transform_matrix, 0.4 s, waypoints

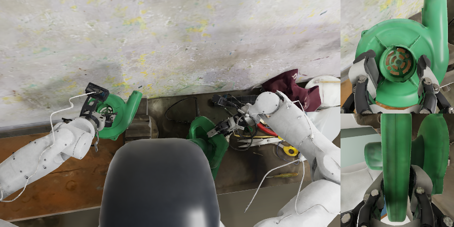R 388 -200 178, -20 80 -57, 23 -53 -82, 32. L 466 185 287, 66 -22 -72, -42 -90 -11, 63. Camera 56 -31 1208, 39 -2 -92, -6 -100 -1
right matrix: 0.953 0.231 -0.195 0.388 0.291 -0.527 0.799 -0.200 0.082 -0.818 -0.569 0.178; gripper: 0.032
left matrix: 0.626 -0.417 0.659 0.466 -0.373 -0.902 -0.217 0.185 0.685 -0.109 -0.720 0.287; gripper: 0.063

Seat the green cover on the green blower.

right matrix: 0.975 0.164 -0.150 0.386 0.210 -0.460 0.863 -0.203 0.073 -0.873 -0.482 0.167; gripper: 0.001
left matrix: 0.627 -0.416 0.659 0.466 -0.372 -0.903 -0.216 0.185 0.685 -0.110 -0.721 0.287; gripper: 0.022
